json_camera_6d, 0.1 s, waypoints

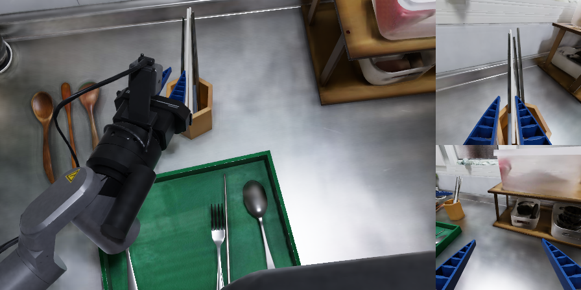R 422 53 654, -47 -73 50, 88 -46 16, 101. L -73 -116 776, 32 -75 57, 95 26 -19, 22. Camera 841, 0 -32 -95
{"right": {"position": [0.422, 0.053, 0.654], "rotation": [-0.115, -0.514, -0.850, 0.876, -0.456, 0.158], "gripper": 0.101}, "left": {"position": [-0.073, -0.116, 0.776], "rotation": [0.006, -0.604, -0.797, 0.948, 0.256, -0.187], "gripper": 0.022}}

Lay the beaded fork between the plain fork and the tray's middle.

{"right": {"position": [0.422, 0.053, 0.654], "rotation": [-0.115, -0.514, -0.850, 0.876, -0.456, 0.158], "gripper": 0.101}, "left": {"position": [-0.075, -0.117, 0.758], "rotation": [0.013, -0.607, -0.795, 0.949, 0.258, -0.181], "gripper": 0.016}}
